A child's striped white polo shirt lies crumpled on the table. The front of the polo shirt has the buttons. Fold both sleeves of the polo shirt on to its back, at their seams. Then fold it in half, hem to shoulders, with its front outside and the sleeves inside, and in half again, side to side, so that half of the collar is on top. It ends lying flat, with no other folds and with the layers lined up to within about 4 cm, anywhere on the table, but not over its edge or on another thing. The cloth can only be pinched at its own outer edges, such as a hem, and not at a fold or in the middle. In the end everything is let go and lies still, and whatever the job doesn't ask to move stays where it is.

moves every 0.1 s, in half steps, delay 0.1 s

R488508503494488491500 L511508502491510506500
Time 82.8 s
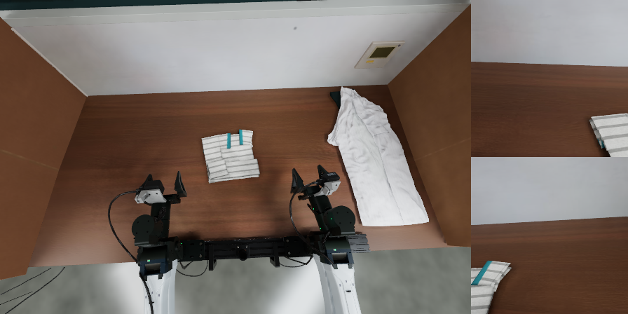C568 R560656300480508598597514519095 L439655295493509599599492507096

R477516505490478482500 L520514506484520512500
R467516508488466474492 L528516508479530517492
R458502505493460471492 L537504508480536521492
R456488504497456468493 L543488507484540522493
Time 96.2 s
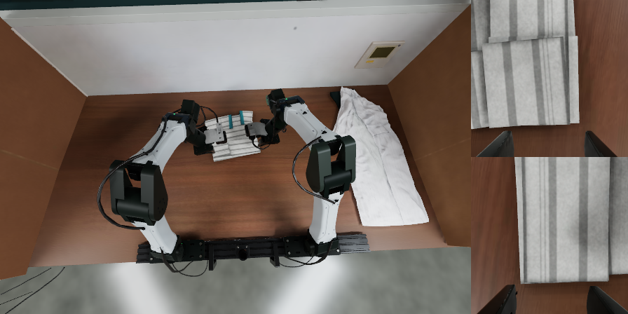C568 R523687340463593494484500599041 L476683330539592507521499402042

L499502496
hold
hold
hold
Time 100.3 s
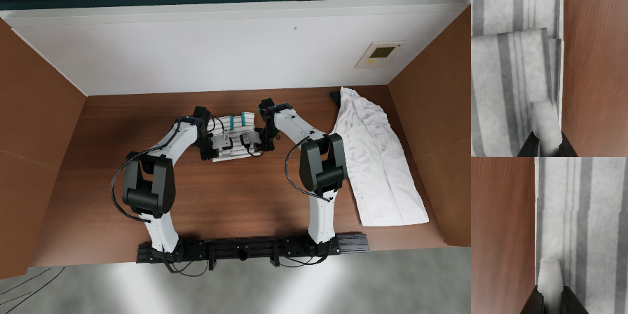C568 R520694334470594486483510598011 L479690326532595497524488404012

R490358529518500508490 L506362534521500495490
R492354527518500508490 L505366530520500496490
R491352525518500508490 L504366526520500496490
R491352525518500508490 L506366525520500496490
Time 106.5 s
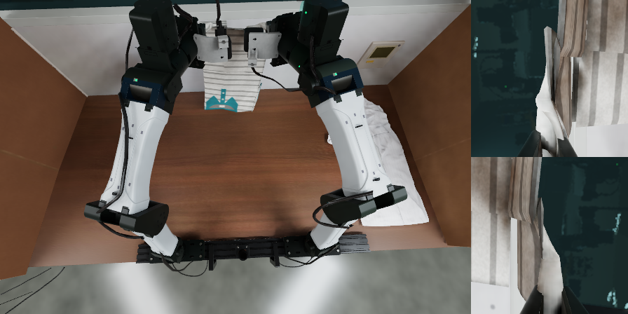C568 R519582372466522591497403523011 L479582368526522594503597476012

L502510502
L502510502
L502508500
hold
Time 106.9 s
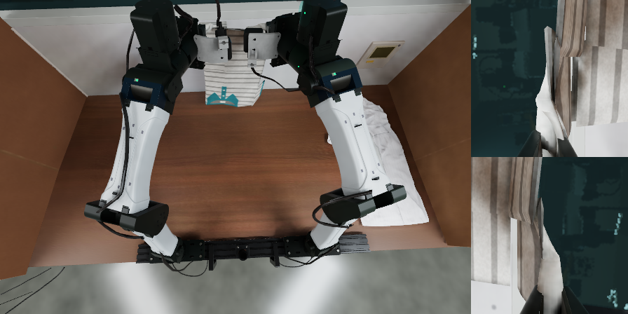C568 R519582372466523591497403523011 L479583368526523594503597475012

hold
L500496498
L500496498
L500496498
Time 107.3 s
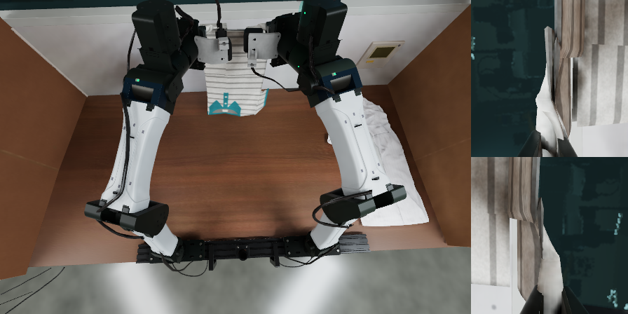C568 R519582372466523591497403523011 L479584368526524594503597475012

L500496498
L500496498
L500496498
hold
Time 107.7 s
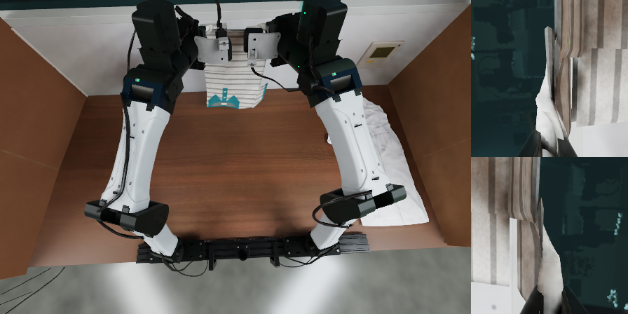C568 R519582372466523591497403523011 L479584368526524594503597475012

hold
L500496498
hold
hold
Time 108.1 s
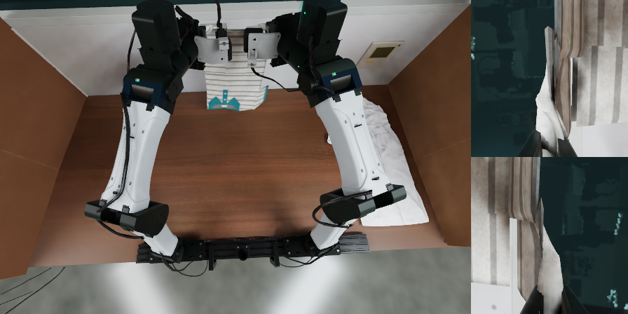C568 R519582372466523591497403523011 L479584368526524594503597475012

hold
hold
hold
L500496500
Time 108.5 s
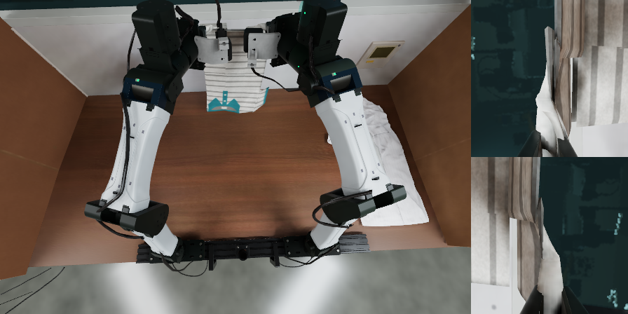C568 R519582372466523591497403523011 L479584368526524594503597475012

hold
L500496498
L500496498
hold
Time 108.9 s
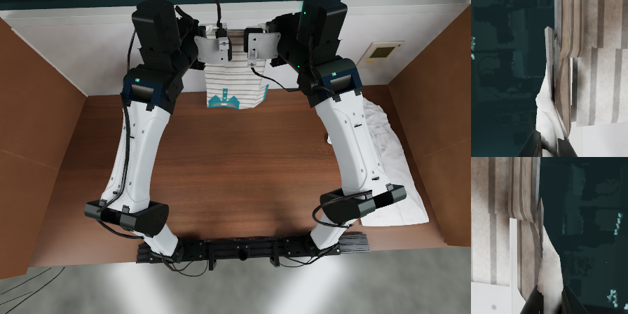C568 R519582372466523591497403523011 L479584368526524594503597475012

hold
hold
hold
hold
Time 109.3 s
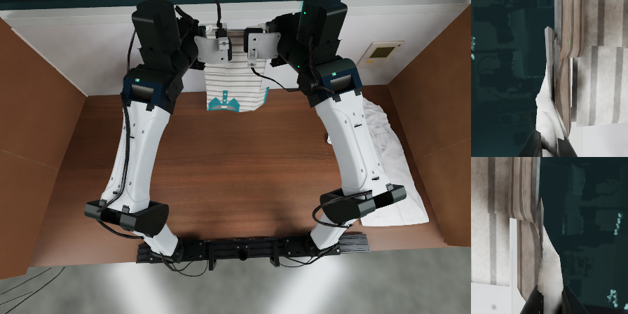C568 R519582372466523591497403523011 L479584368526524594503597475012

hold
hold
hold
hold
